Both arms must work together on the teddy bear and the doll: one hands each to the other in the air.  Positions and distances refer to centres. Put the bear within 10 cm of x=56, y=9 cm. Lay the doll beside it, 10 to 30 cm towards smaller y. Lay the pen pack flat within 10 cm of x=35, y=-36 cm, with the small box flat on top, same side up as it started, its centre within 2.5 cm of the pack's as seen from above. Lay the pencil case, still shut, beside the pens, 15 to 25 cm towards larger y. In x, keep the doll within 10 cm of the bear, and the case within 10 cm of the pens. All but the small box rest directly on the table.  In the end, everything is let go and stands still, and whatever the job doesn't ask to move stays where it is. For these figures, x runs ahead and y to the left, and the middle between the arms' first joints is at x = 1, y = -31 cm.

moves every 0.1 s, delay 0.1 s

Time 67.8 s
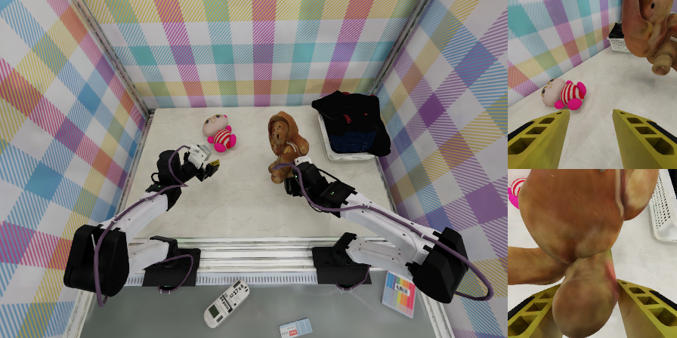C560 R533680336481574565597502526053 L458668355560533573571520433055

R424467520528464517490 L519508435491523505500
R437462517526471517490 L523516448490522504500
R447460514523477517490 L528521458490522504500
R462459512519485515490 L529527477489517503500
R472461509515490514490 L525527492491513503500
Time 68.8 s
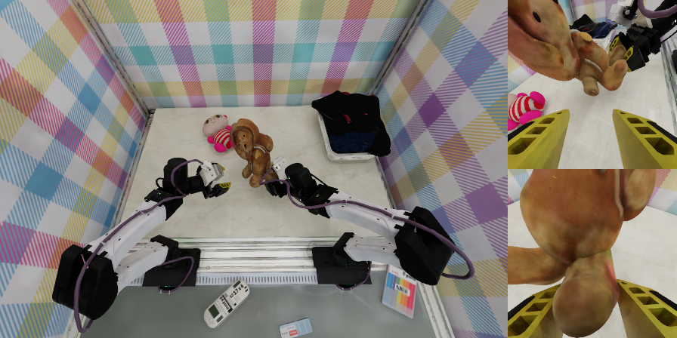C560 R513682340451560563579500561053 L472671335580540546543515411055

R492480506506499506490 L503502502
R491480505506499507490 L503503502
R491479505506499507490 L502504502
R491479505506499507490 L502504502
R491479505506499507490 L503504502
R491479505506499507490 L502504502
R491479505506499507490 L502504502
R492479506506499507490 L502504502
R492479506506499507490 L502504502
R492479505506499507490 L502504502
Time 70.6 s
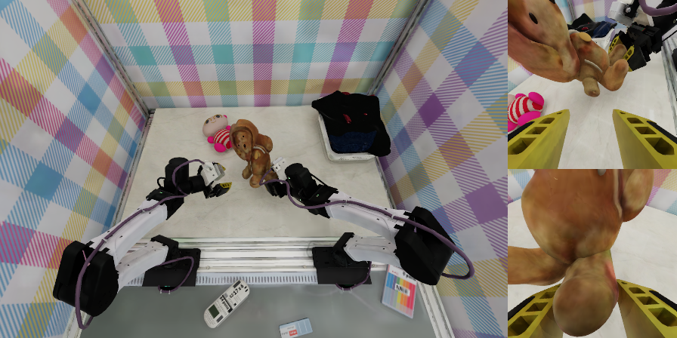C560 R513682340451560563579499561053 L473672335580540545543515411055

R493481505505500506490 L501497501
R494482505505500505490 L501497501
R495483504504500505490 L501497501
R495483505504500505490 L501498501
R495483504504500505490
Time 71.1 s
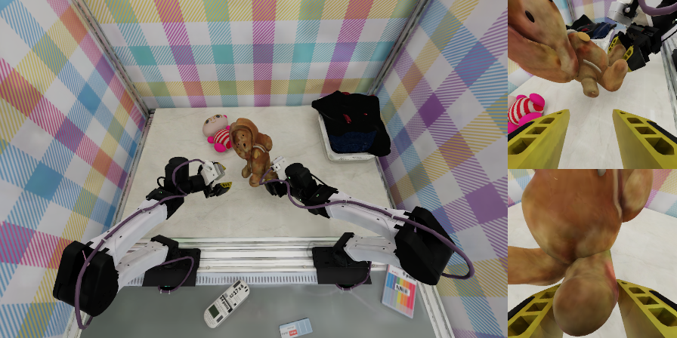C560 R513681341451559564579499561053 L473671336580539545542516411055

R495483504505500505490
R495483504504500505490 L499502500
R495483504504500505490 L499502500
R495483504504500505490 L499502500
R495483504504500505490 L499502500
R495483504504500505490 L499502500
R495483504504500505490 L499502500
R495483504504500505490
R497491502502500503490 L510511505495501499500
R500500500500500500490 L520521510491502497500
L519517510492501496500
L522512514494501495500
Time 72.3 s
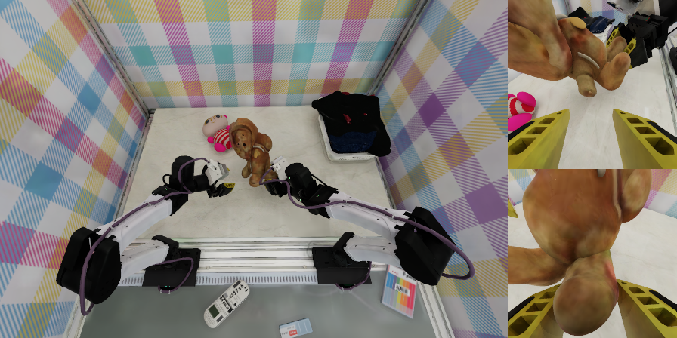C560 R513681341451559564579499561053 L476677336580545539540509409055

L523501517498500493500
L521501516499500493500
L519501515499500494500
L517497515501501495500
L517497516502501495500
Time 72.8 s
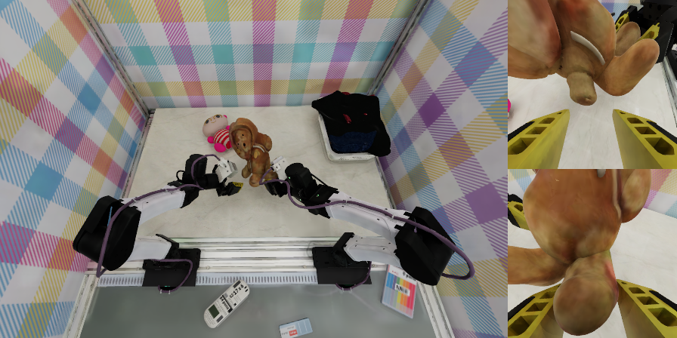C560 R513681341451559564579499561053 L483684340582545534538500408055

L512496511502501496500
L511497508502501496500
L510496507501501496500
L511497508501501496500
L510498507501501497500
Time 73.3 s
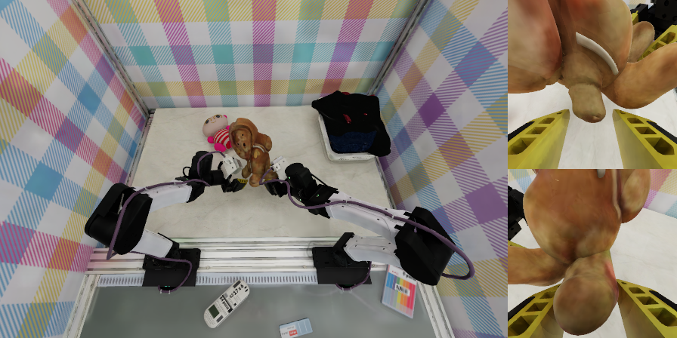C560 R513681341451559564579499561053 L487685344583544533537500407055

L510498506501502497500
L510498506501502497500
L509498505501501497500
L507497502501501497500
L506496501501501497500
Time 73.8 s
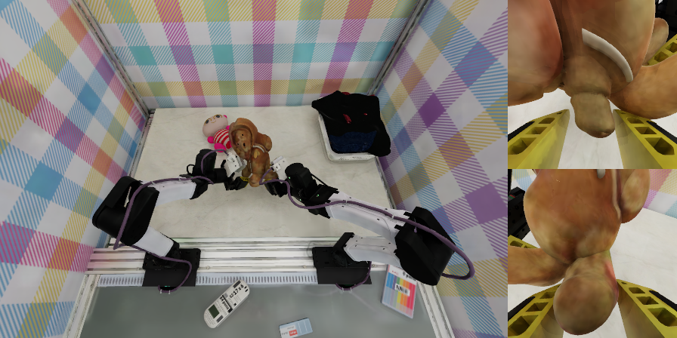C560 R513681341451559564579499561053 L490686347584544532536500407055

L505496501500501497500
L505496501500501497500
L505495500500501497500
L504495500500501497500
L504496500500501497500
L504496500500501497500
L504496500500501497500
L504496500500501497500
L504495500500501497500
L504495499501501497500
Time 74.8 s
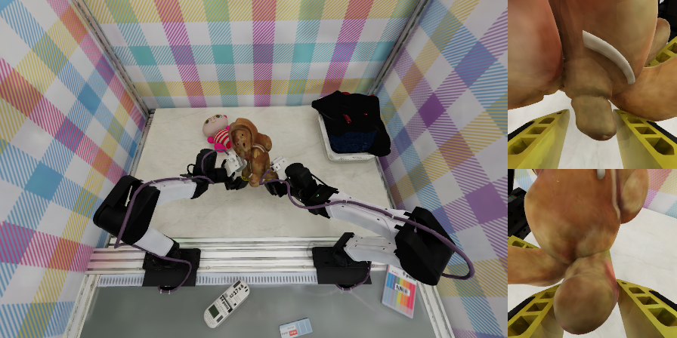C560 R513681341451559564579499561053 L490686347584544532536500407055

L504495499501501497500
L504496499
L503496499
L503497499
L503497498
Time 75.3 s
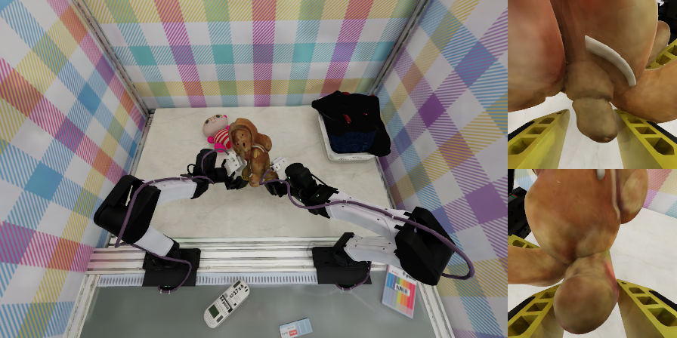C560 R513681341451559564579499561053 L490686347584543533536500407055

L503497498
L503497498
L503497498
L503497498
L503497498
L503497498
L502498498
L502498498
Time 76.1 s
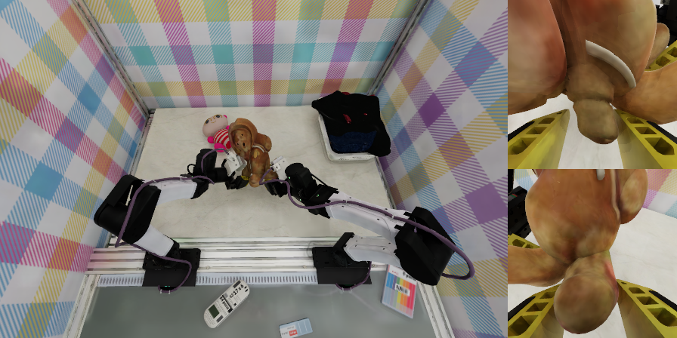C560 R513681341451559564579499561053 L490686347584542533536499407055

L502499498
L502499497
L501500497
L501500497
R501504500499500499490 L500500498500501500460
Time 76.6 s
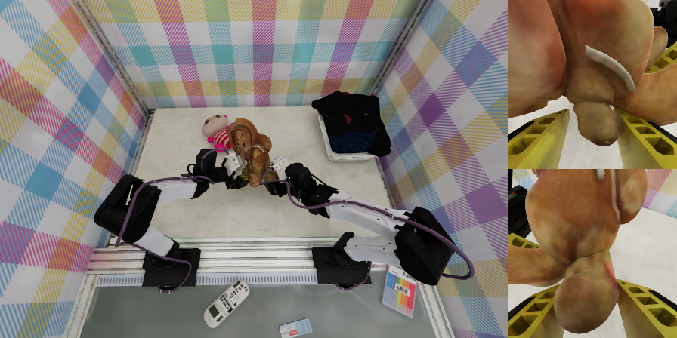C560 R513681341451559564579499561053 L491685348585542533536500407055

R501507500498500498490 L500501498500500500460
R500510500497500498490 L497502502500499501461
R500512499496499497490 L496502502500498502462
R499512499496499497490 L497501502500499502462
R499510498497499498490 L497500502
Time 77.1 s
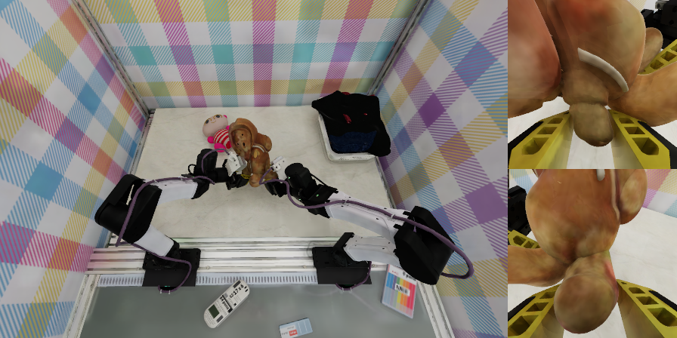C560 R513682341451559564579499561053 L491686347585542531535498406039

R499509498497499498490 L497499502
R500509498497499498490 L498498502
R500508498497499498490 L498498502
R500508498497499498490 L498498502
R500508498497499498490 L498498502
R500508498497499498490 L498498502
R500508498497499498490 L498498502
R500508498497499498490 L498497502
R500506498498499498490 L498496502
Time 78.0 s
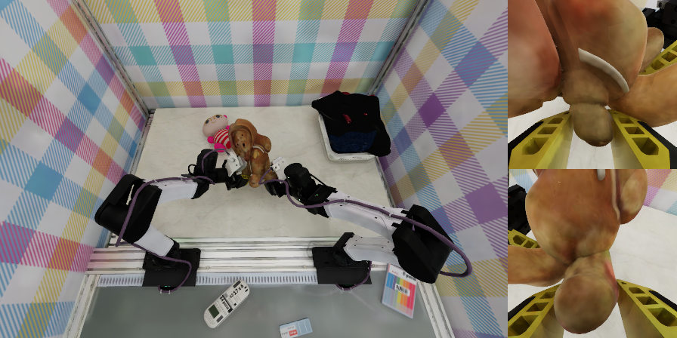C560 R513683341451560563579500561053 L491687347584544531536497407039

R501505499 L499495503503500500490
R501504499 L499494503504500499490
R501504499 L500494503504500499490
R501503499 L500494503504500499490
R501503499 L500494503504500499490
R501503499 L500493503504500499490
R501503499 L500493503504500499490
R501503499 L500494503503500499490
R501503499 L500493503504500499490
R501503499 L500493503504500499490
R501503499 L500494503504500499490
R501503499499500498528 L500493503504500499490
R501503499499500498528 L500493503503500499490
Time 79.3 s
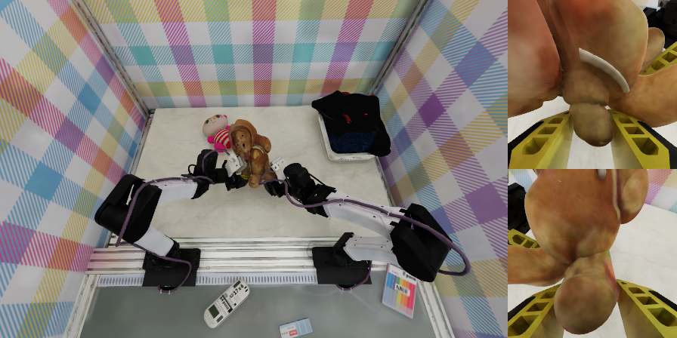C560 R512684341451560563579500562054 L491687347584544531537497407039

R501502499499500498524 L500493503503500499490
L500493503503500499490
R501497499 L500493503503500499490
R501497500 L500493503503500499490
R501497500 L500493503503500499490
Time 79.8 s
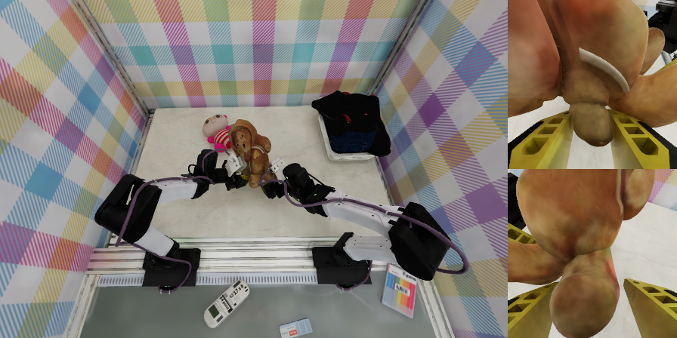C560 R513685340452562562578499562079 L491687347584544532536497407039

R501497500 L500493503503500499490
R501497500 L500494502503500499490
R501497500 L500494502
R501497500 L500495501
R501497500 L500495501
R504492495 L500495501
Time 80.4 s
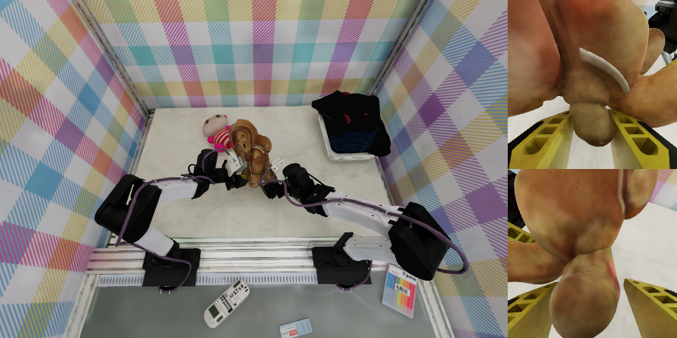C560 R513685340452562562578499562079 L491687347584544532536498407039

R507488491 L500495501
R515477481 L500495501
R522468473 L500495501
R540467473500504498513 L495494504501499499490
R555474476497508493513 L490494506501498499490
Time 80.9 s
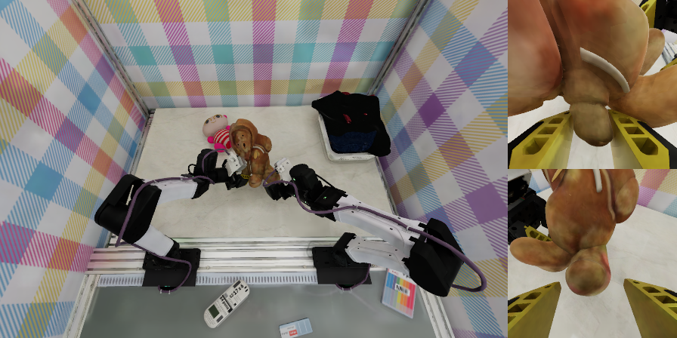C560 R517677335450560563578499563082 L491686347584543532536499407038

R571493496494514485507 L482494510500496500490
R581509513492518479500 L475494513500494500490
R586522517488519476500 L466494517499492501490
R585523512487517477500 L461496518497491502490
R582518504486515480500 L456498519496490503490
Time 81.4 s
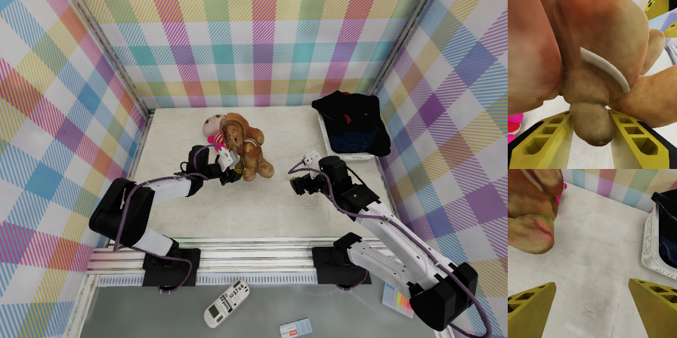C560 R546671339476569569590488543091 L483682353582540540543502410038

R581516497485514482500 L455500519495490503490
R578514487483513485500 L455502518495491502490
R576513479482513487500 L455504518494491502490
R572513468480512491500 L455505517494491502490
R569512461479512493500 L456506517494491502490
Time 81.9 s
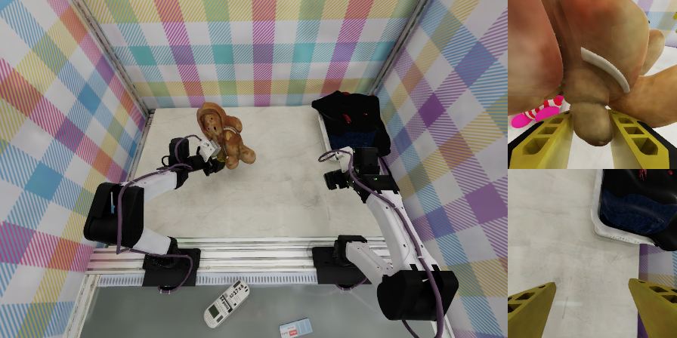C560 R582676339511582556595475519091 L465679363574541553556504417038

R564511451478512497500 L456510517494491501490
R558510445478512500500 L456514517493491501490
R548509436478512505500 L456519518492491501490
R540508431479512508500 L456522518491491500490
R528506424481512512500 L456524517490491500490
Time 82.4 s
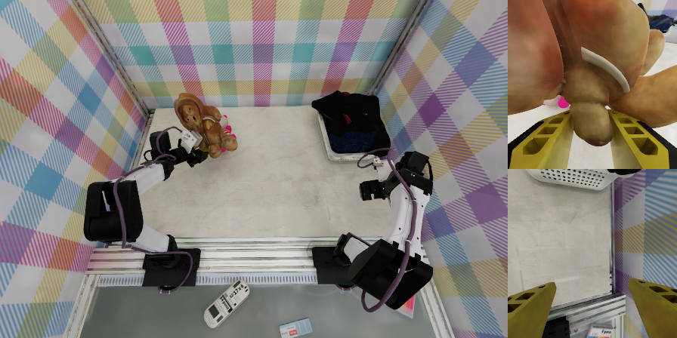C560 R612678320526592530596473498091 L446676373565541564568507427038

R519505420483512515500 L456524517491491500490
R503503417488512519500 L457525518491491499490
R490503417492511521500 L457527518491490499490
R480504419495509521500 L457529517491490499490
R477505422497507520500 L456529517492490499490
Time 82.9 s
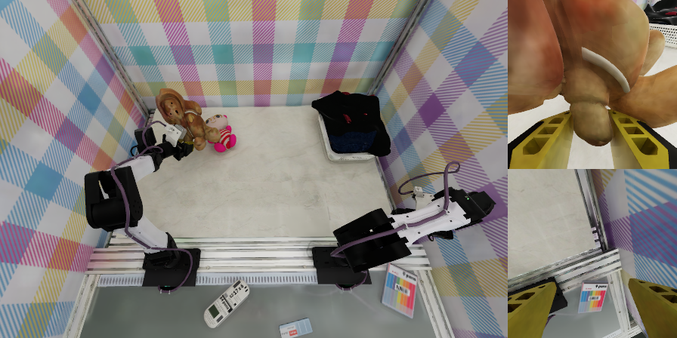C560 R625677286519598508595483473091 L428678383555543572577507437038

R478508426498504518500 L455530518492489499490
R481510428500502515500 L454531519493489499490
R483513430500499511500 L454532520493489499490
R486514429500498509500 L454532521494488499490
R490515429500497506500 L451524525497487501490
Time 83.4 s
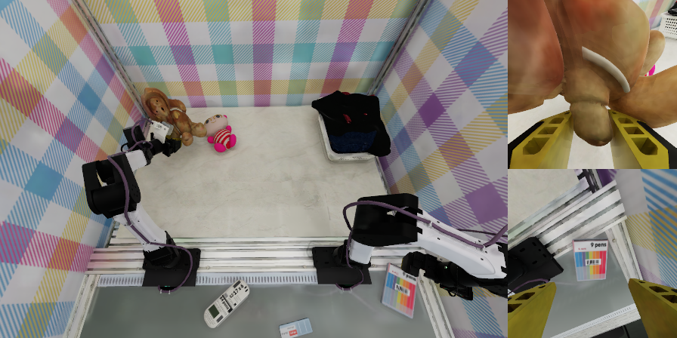C560 R622680251505600503589497455091 L411684392546545577584506446038

R495515426498497504500 L450517527501486503490
R493520431498497505500 L453510527502487504490
R489524438499498508500 L456508524503487504490
R485533456501498509500 L464512518501489502490
R483539471501498510500 L470517513499490500490
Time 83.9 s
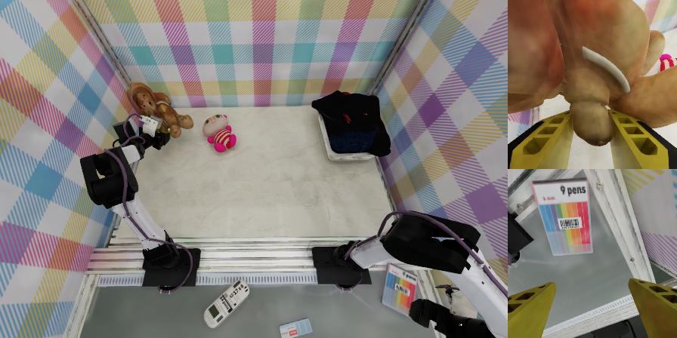C560 R620688222501600503587501451091 L396683402534541585589515457038

R484535488502498508500 L479522506496492498490
R485531499502498507500 L486524502494493497490
R486522506503499506500 L498535491489496494490
R487515508503499506500 L507546483484499491490
R495502504501499502500 L507546483484499491490
